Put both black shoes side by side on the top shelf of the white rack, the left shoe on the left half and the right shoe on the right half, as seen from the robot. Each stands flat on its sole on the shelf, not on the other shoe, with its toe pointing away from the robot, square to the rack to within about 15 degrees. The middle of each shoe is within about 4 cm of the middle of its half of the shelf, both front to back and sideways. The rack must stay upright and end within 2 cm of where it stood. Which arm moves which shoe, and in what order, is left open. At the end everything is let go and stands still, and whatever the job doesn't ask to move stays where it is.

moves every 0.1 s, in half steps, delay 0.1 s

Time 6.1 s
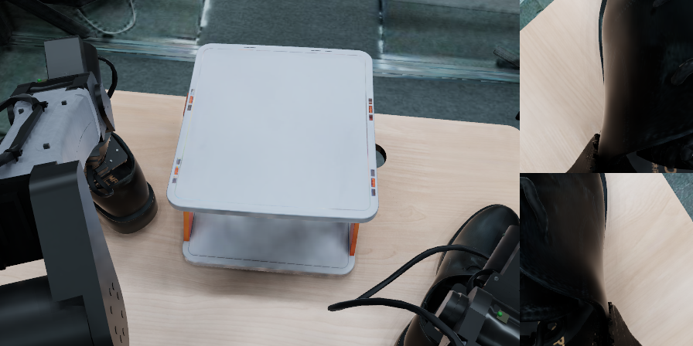C559 R565664285537591521572486432005 L435662339466592519571512569006

R503496516506496502496 L511360515512528501494
R503496516506496502496 L513360513514532501494
R503478516506496502496 L517354511514538501494
R503460516506496502496 L521352506512544501494
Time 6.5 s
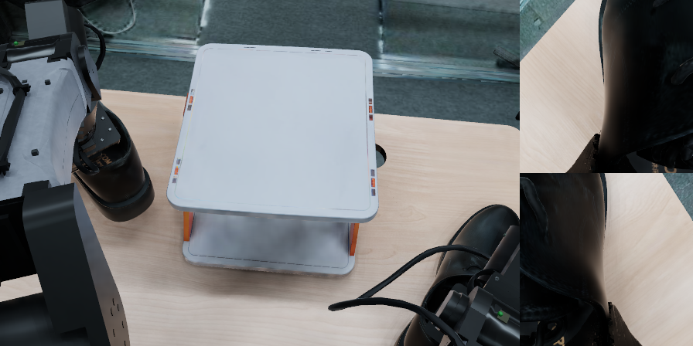C559 R565664285537591521572486432005 L436650340470593522579512560006

R500418522506492502496 L526346504512550499494
R494376527506488502496 L528340504514554499494
R485342543510476499496 L530342500514554499494
R474330554512468499496 L534350495512554499494
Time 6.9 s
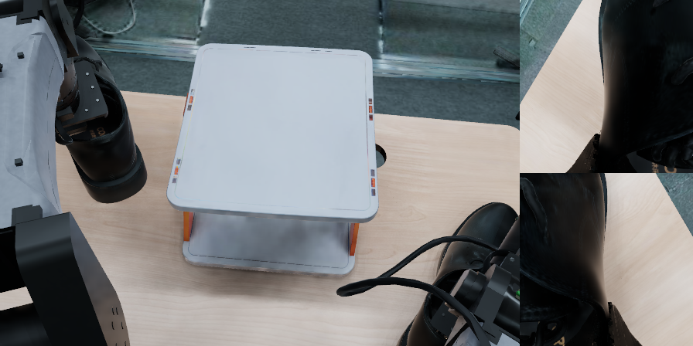C559 R565659284534592517573485433005 L438636342475593526589511544006

R464354549510464501496 L531380492510544497494
R459382537504466504496 L527414492508534497494
R460400527502470506496 L523440492506526496494
R467422521502476506496 L520456496506518496494
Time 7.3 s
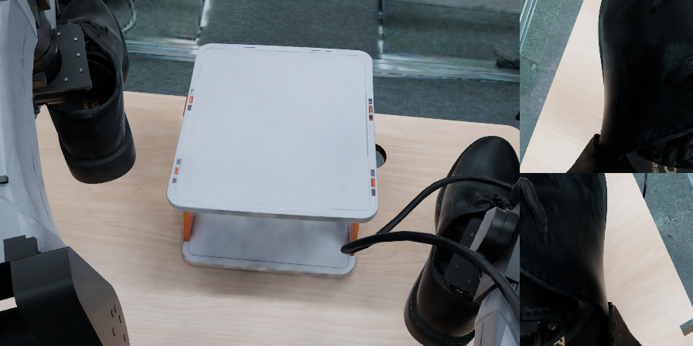C559 R562635293532591526583485447005 L440619341480592533596512525006

R472422524506478504496 L516456505512512495494
R474422526508478503496 L515456509516508497494
R474420528508478503496 L513454511516506497494
R476426528510480503496 L511454511518506497494
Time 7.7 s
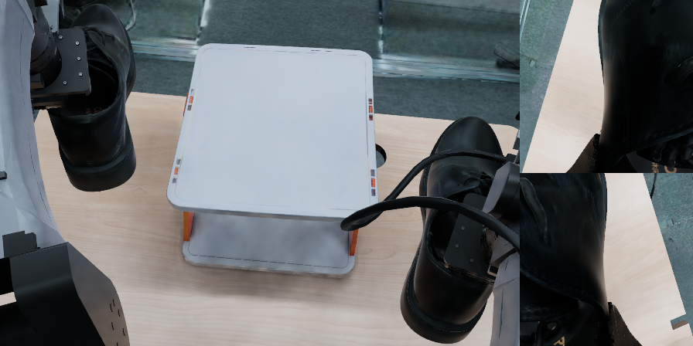C559 R558626295528592526588485456005 L441619340482594530597512520006

R478436524510484503496 L511454513518506497494
R479450518510486503496 L509462511516504497494
R481454517510488503496 L507472508512504497494
R483456517510488503496 L504482502508502499494
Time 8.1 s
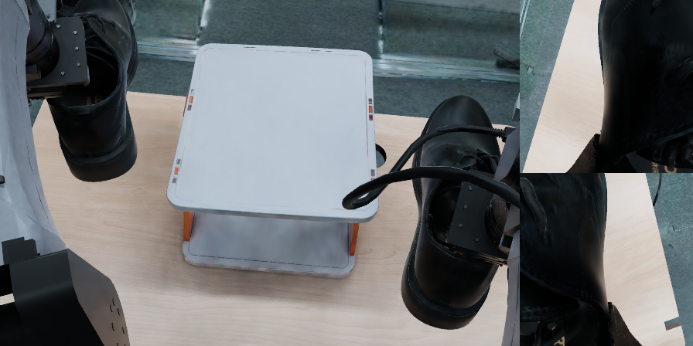C559 R557620297527593527591485461005 L442616341484593534598509519006

R483454519512488503496 L502488500
R484454521514490503496 L502488498
R484454521514490503496 L500490498
R484454521512490503496 L500490500
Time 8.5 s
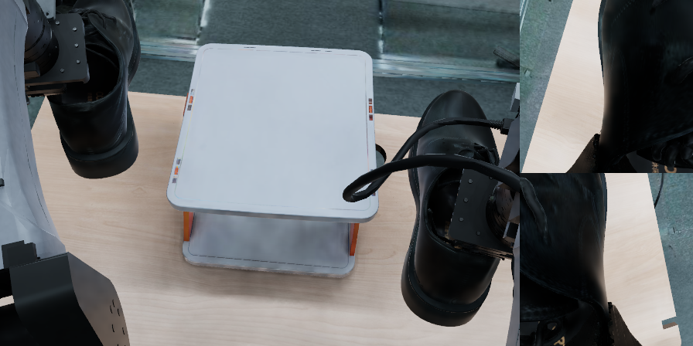C559 R556618297526593527592485464005 L442615341485592536598509518006

R485460519512490503496 L500494500
R487466515512492503496
R489470513512494503496
R489470513514494503496
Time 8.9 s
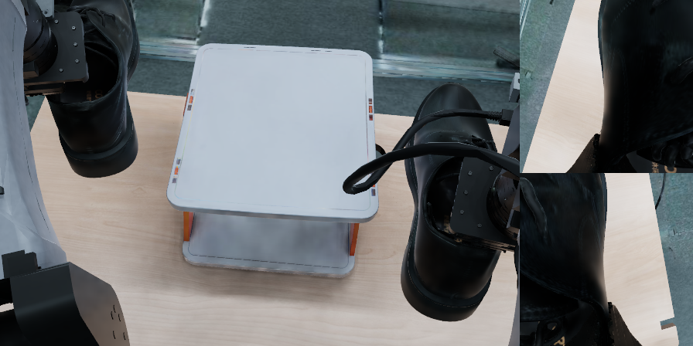C559 R556616298525593527593485466005 L443614341485592537598509518006

R489470515514494503496
R489468517514494503496
R491472515514496501496
R495484510508498501496
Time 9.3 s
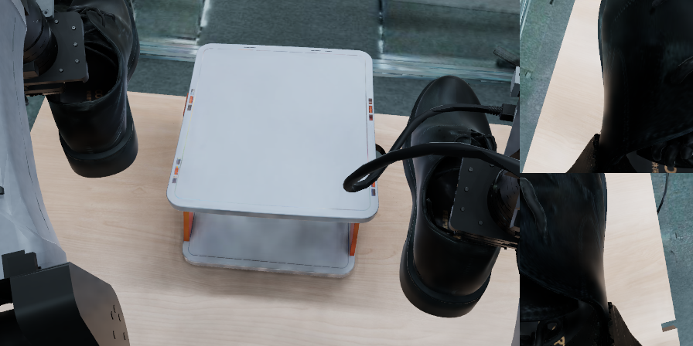C559 R555614299524592531593487467005 L443614341485592537598509518006

R496496506
R498498504
R500498504
R500498504
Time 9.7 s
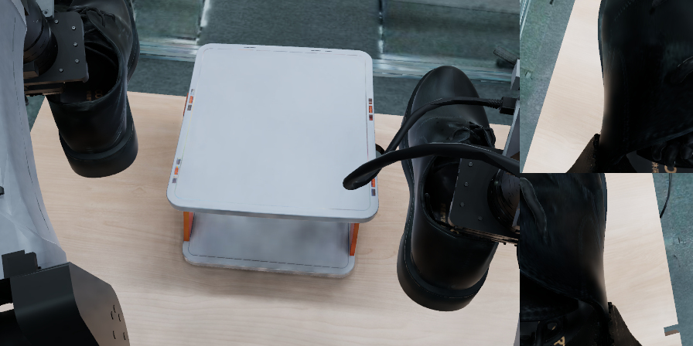C559 R554613300523592533594488468005 L443614341485592537598509518006

R502498502
R502498502
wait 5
R491498515 L514500501500502500494
R480498528 L528500498500504500494
R466498549 L552500494498506500494
R461498561502504498496 L571502491498508502494
R467498561502508496496 L571508487496506500494
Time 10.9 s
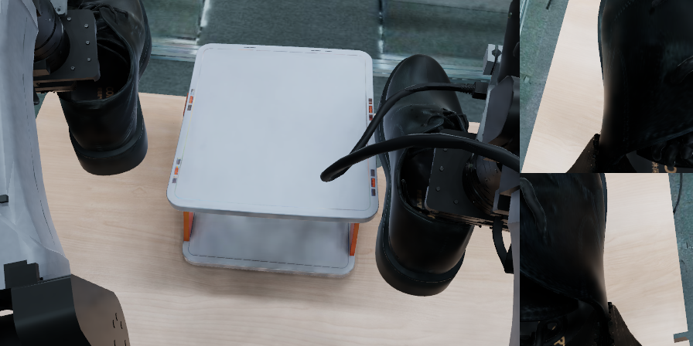C559 R548613305519592534596491473005 L448612342487591539599509514006

R469494565504512494496 L571514481492504501494
R471492568505514492496 L566522477488500503494
R468490575505512492496 L572526474486500503494
R484494555505512492496 L548528472484498503494
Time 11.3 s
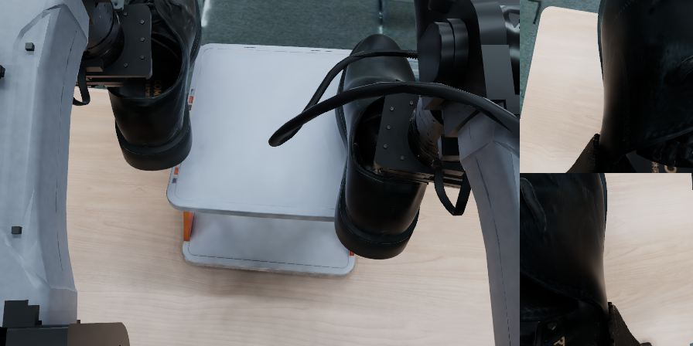C559 R538613315517593533596492474005 L462610342490590543600508505006

R486496555505512492496 L542530473486496503494
R482498558507510489496 L540530475488494505494
R480496558505508490496 L540530477488496507494
R482506554505508490496 L541534481490498505494
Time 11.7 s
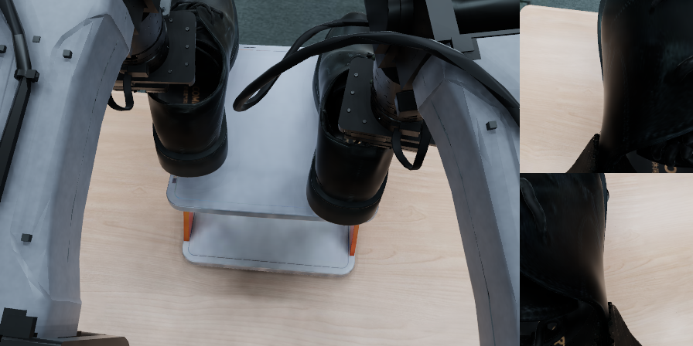C559 R532613324517593533596492473005 L472611341493590543600507501006

R490512547507508489496 L527538488492494507494
R501518534507508489496 L512546493494492506494
R508522527507508489496 L502544502498492506494
R515530519505508488496 L494540504500490506494
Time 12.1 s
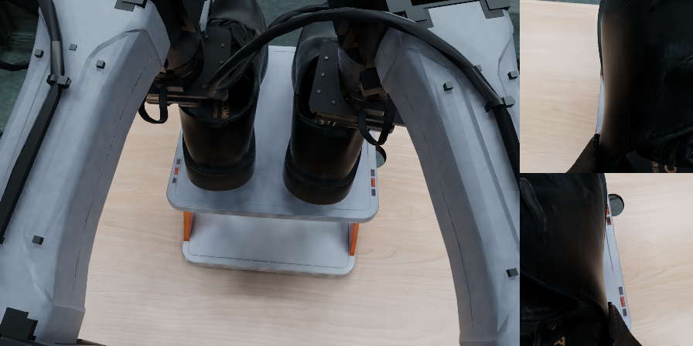C559 R527614330516593535596494473005 L478615339494591540600507498006

R519538509501506488496 L492534507502492506494
R518530505501504488496 L492524507502492506494
R518516503503504488496 L492518505502494506494
R518506503505504488530 L492514503500494506528
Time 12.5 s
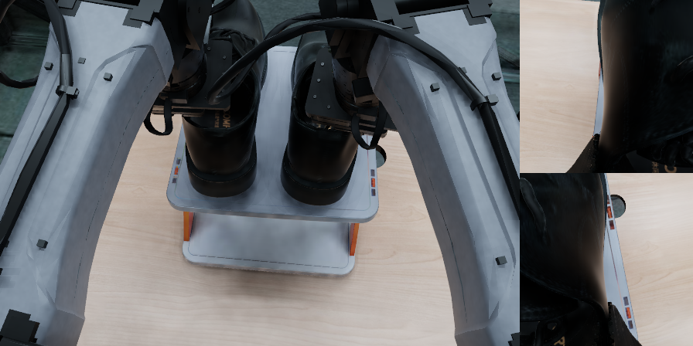C559 R527619331516593534596493471005 L478618339494591541600507499006

R518504501505504488530 L492514501498494506528
R519506493501504488521 L492518497497494508520
R521512480493504486500 L489532487487494509500
R518518477491502489500 L489536485485496509500
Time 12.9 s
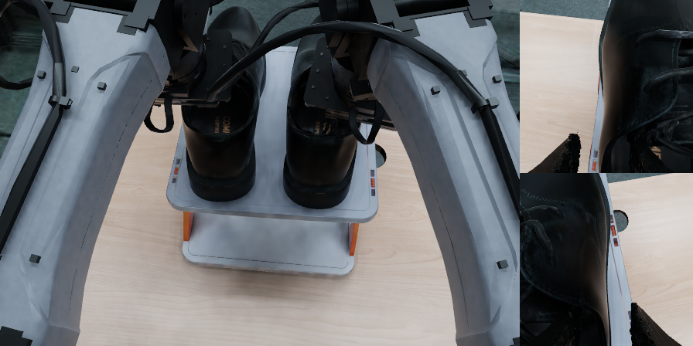C559 R527617335517590540595495470033 L479616341495588547600506500033

R514518479489502491500 L491534485485496507500
R506504479490498495500 L497516482484500505500
R498482480490496499500 L500498480486504503500
R492466477488494501500 L504476476486506501500
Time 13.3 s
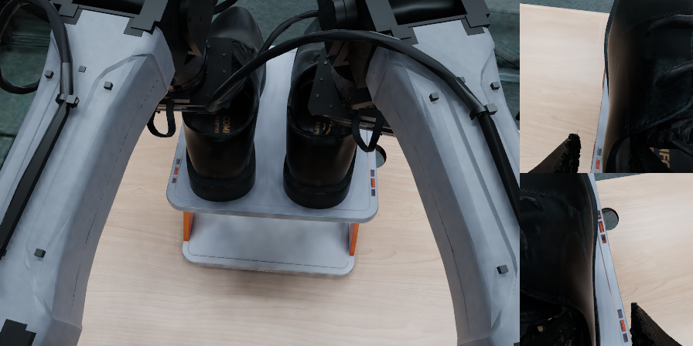C559 R529618333521590538595491469033 L478618340491590544600508502033

R490452475490492503500 L506454475490508499500
R498448478490492503500 L498438480492508499500
R508454479488492501500 L491438481490508499500
R523468484488492501500 L475454486490508499500
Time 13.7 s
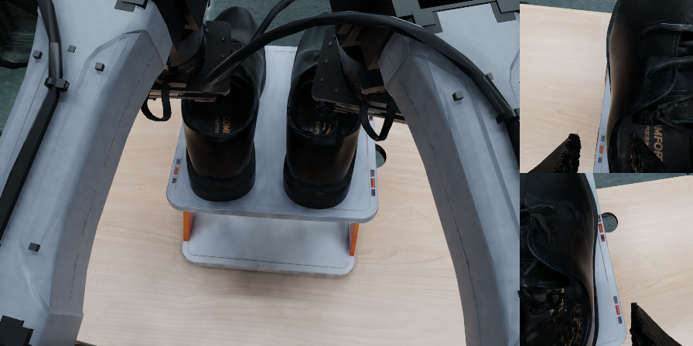C559 R529608331520589541595492470033 L478610339491590543600509501033

R531484486488494501500 L465472487490508499500
R537496487488494503500 L463486487488508499500
R527496490490492505500 L475488490490510497500
R517494493492490507500 L486490495494512494500
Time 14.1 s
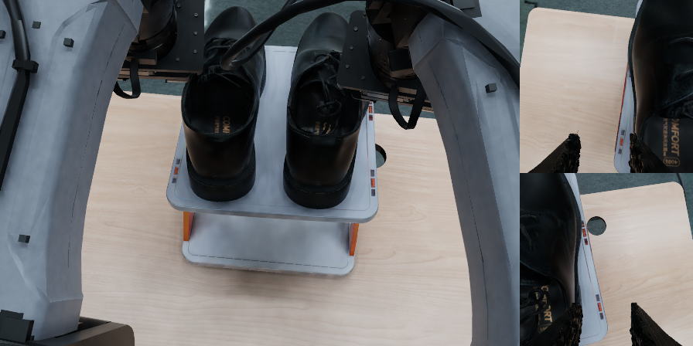C559 R534604330522588541595490469033 L472605339489590543599511503033

R506494494494490506500 L494494494494512494500
R504494494494492506500 L496492494496512494500
R504494494494492506500 L496490496496510494500
R508490495497494508500 L494490498496510494500
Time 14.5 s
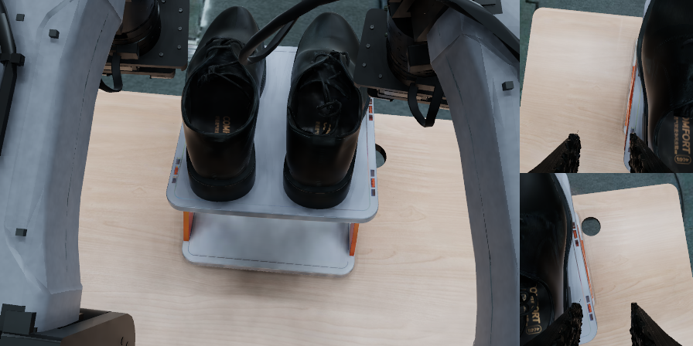C559 R537603329522589541595489471033 L469604339489590542599511502033

R510492495497494508500 L492490499496510494500
R508494495497494508500 L494492498496510494500
R502496496495492508500 L500494496496510494500
R496496494495492508500 L506496496498510494500
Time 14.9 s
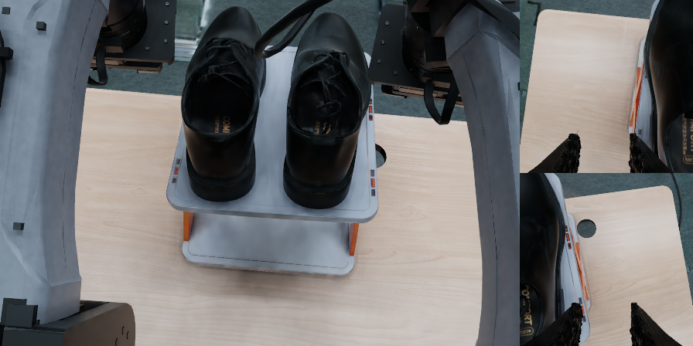C559 R540602329523588541595489470033 L466603340489590542599511502033

R492498497497492508500 L508498495498508494500
R492502497495494508500 L508498495497508492500
R492502497495494508500 L508498495497508492500
R492502497495494508500 L508498495498508494500
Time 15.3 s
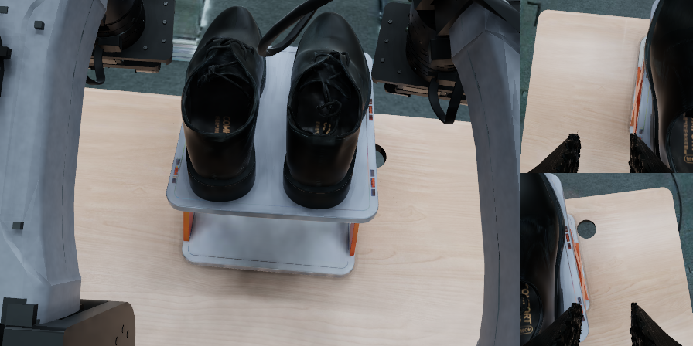C559 R540601329522588541595490471033 L466602340490590542599511501033

R494502498496496506500 L508498495498506494500
R494506500496496504500 L506496498498504496500
R496508502 L504498500
R498506502
